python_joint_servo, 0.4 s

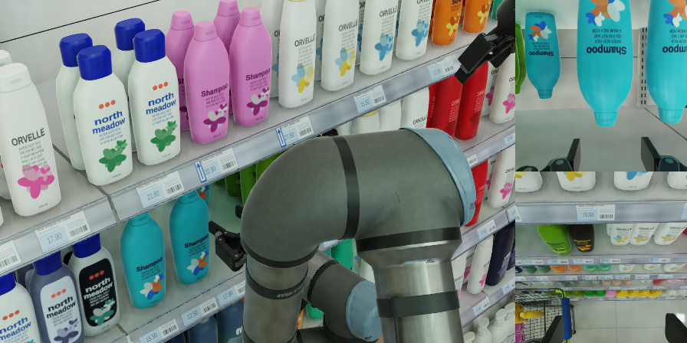R joints -72 -54 -112 -77 82 16, 377 -363 410, 47 0 -88, 0 -100 0, 87. L joints -119 -133 -122 75 124 180, 545 28 192, 100 10 0, -10 100 0, 58. Camera -234 593 941, 64 -52 -56, -63 -78 0
right.servo_j([-1.252, -0.944, -1.957, -1.341, 1.427, 0.278])
right.gripper.move(0.087)
left.servo_j([-2.069, -2.327, -2.132, 1.315, 2.170, 3.139])
left.gripper.move(0.058)

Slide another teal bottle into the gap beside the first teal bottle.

left.servo_j([-2.081, -2.318, -2.144, 1.323, 2.179, 3.138])
